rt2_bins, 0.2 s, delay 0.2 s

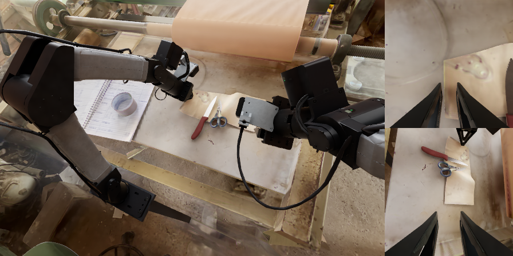R 295 -12 134, 31 54 -78, 91 5 40, 35. L 401 272 28, 42 -7 -91, -18 -98 -1, 25. Camera 30 -38 571, 38 36 -85, 41 -89 -20

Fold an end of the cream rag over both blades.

0 128 128 128 128 128 128 162 128 128 128 128 128 128 192
